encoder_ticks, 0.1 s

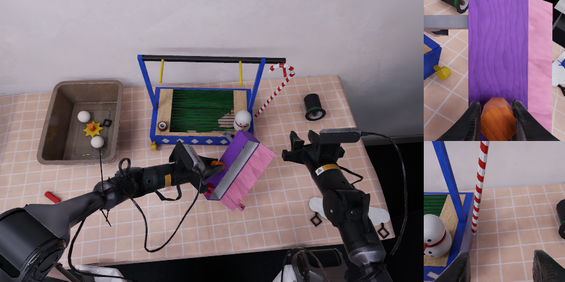R joints 0 49 -30 9 12 -7, 294 -293 241, 88 3 -47, 0 -100 -5, 39. L joints -38 99 -45 56 -43 -59, 261 -73 161, 24 -90 -35, -85 -37 37, 20. Camera 4 -29 856, 43 -5 -90, -8 -100 2
2045,2604,1708,2152,2188,1972,39,1614,3173,1535,2689,1562,1380,20

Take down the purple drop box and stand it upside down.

2045,2604,1708,2152,2188,1972,40,1609,3204,1515,2741,1532,1220,0
